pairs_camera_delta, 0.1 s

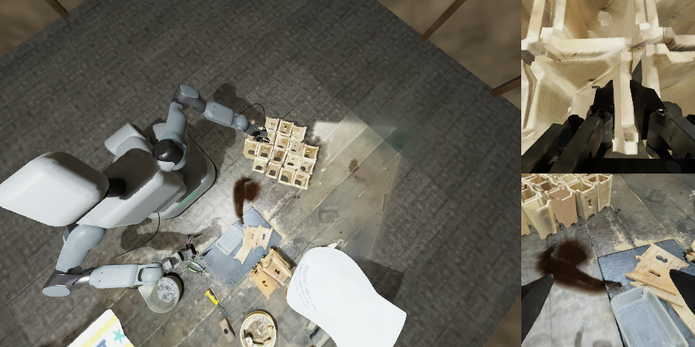R -313 398 1041, 76 -34 55, 48 86 -14, 101. L 61 -243 1346, 65 27 71, -26 96 -13, 16. Camera 1449, 0 -17 -98

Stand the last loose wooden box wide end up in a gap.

R: position x=+0 y=+0 z=+0 rotation rx=+0.0 ry=-0.1 rz=+0.0 grip=+1 | L: position x=-7 y=-8 z=-42 rotation rx=+0.1 ry=+0.0 rz=+0.0 grip=-1
